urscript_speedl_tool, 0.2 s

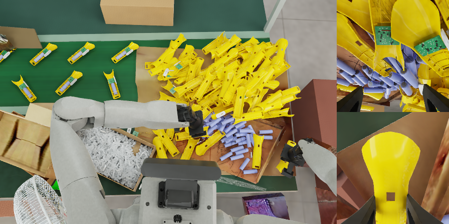R 558 1340 287, 1 100 0, -89 1 46, 33. L 157 1268 420, 42 90 6, -11 -2 99, 68. Camera 1391, 0 93 36, 100 0 0

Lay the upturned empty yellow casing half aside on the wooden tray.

speedl(in_tool([0.010, 0.002, 0.047, -0.01, -0.01, 0.00]), a=5) # right
rq_move(192) # right
speedl(in_tool([0.004, -0.016, 0.036, 0.00, 0.03, -0.04]), a=5) # left
rq_move(64) # left
